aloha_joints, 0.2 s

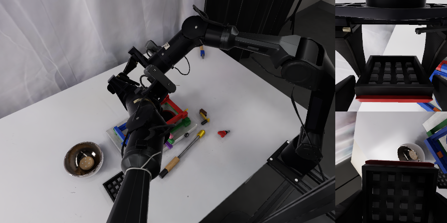R joints 17 112 -101 52 56 47, 397 45 254, 19 79 -58, -57 -39 -72, 84. L joints -45 82 -61 56 24 -10, 369 62 267, 82 -28 -50, -57 -40 -72, 94. Camera 0 227 697, 49 -37 -79, -60 -80 0
[-0.787, 1.434, -1.064, 0.972, 0.411, -0.175, 0.94, 0.305, 1.957, -1.760, 0.910, 0.981, 0.813, 0.84]

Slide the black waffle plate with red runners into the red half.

[-0.796, 1.404, -1.052, 0.948, 0.428, -0.153, 0.99, 0.305, 1.957, -1.760, 0.910, 0.981, 0.813, 0.69]
